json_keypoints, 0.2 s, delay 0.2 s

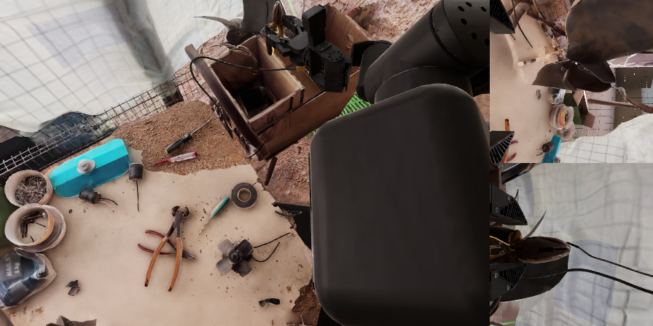R 183 -605 158, 61 -74 -28, -75 -66 9, 48. L 267 220 187, 96 -14 -25, -14 -99 1, 108. Camera 182 52 816, 5 -35 -94, -99 -13 0
{"right": {"points": [109.4, -516.1, 190.6, 208.5, -582.7, 154.5, 157.6, -627.2, 160.7]}, "left": {"points": [152.1, 236.7, 216.6, 258.0, 156.6, 187.2, 276.1, 283.3, 185.9]}}

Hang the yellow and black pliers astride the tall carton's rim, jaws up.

{"right": {"points": [110.2, -521.2, 142.0, 192.4, -600.9, 103.6, 172.6, -618.2, 106.1]}}
